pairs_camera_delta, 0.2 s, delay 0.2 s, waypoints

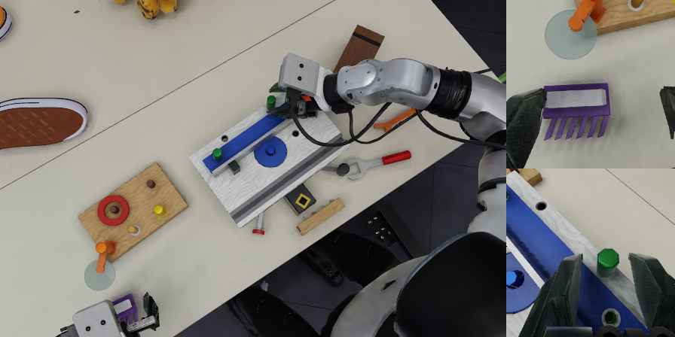R 35 -115 714, -78 5 63, 14 -96 25, 36. L -208 221 663, -25 -42 87, 92 -38 8, 81. Camera 771, 1 -25 -97

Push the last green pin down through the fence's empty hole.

R: position x=-1 y=+0 z=-1 rotation rx=+0.2 ry=-0.2 rz=+0.0 grip=+1 | L: position x=-7 y=+22 z=+1 rotation rx=-1.3 ry=-0.7 rz=-1.4 grip=-1
